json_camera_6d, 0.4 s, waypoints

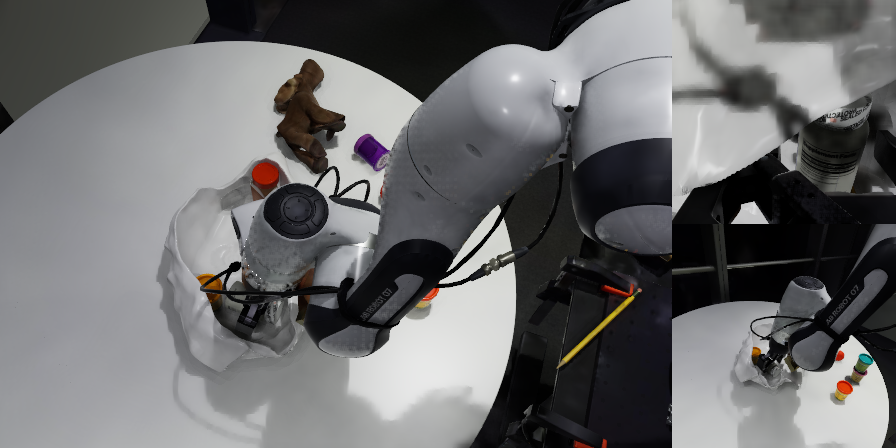R -123 121 1008, -23 40 89, -35 82 -46, 67. Camera 972, 0 -49 -87
{"arm": {"position": [-0.123, 0.121, 1.008], "rotation": [0.908, 0.415, 0.048, -0.350, 0.818, -0.457], "gripper": 0.067}}

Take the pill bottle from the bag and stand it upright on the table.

{"arm": {"position": [-0.132, 0.124, 1.017], "rotation": [0.902, 0.428, 0.053, -0.358, 0.812, -0.462], "gripper": 0.066}}
